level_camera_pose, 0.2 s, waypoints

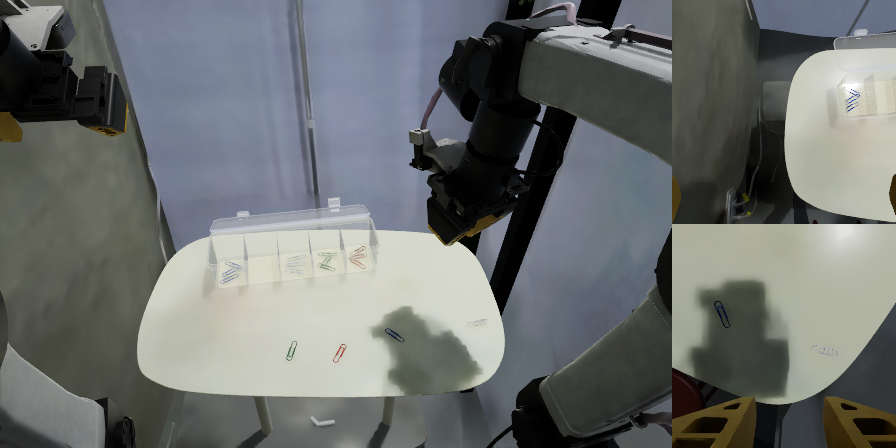R 155 392 441, -9 99 11, 87 2 50, 28. L -296 243 443, -4 86 50, 100 -1 8, 94. Camera 566, 0 65 76, 100 0 0
R539598360491599511587502550028 L426561361496586550600499508094

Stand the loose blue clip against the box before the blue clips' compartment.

R530611356496600504581501559028
